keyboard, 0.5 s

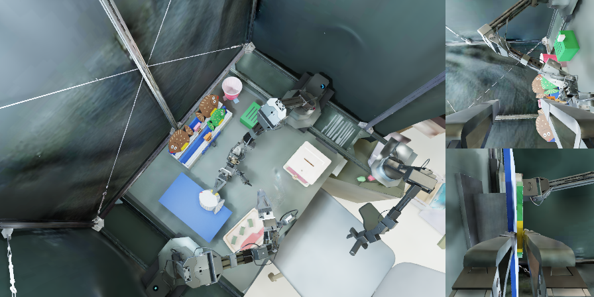R -49 1415 118, -46 -1 -89, -2 -100 2, 7. L 144 1247 105, -12 3 99, -3 100 -3, 55. Camera 1511, -1 97 22, 100 1 0

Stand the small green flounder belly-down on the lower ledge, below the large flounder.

R> d31 r48 w29 q6 x7 L> r8
